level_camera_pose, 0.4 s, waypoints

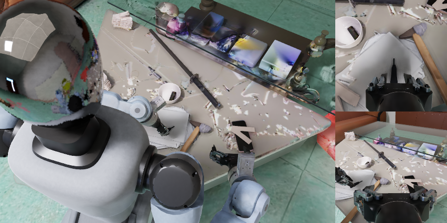R 215 928 444, 1 59 80, 100 2 -3, 103. L -14 1123 614, 32 93 21, 57 -1 -82, 45. Camera 1163, 0 84 54, 100 0 0
R554732361501559580600502497103 L496781404532593521557499418045

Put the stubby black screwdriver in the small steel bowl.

L497784405531593521557500418000
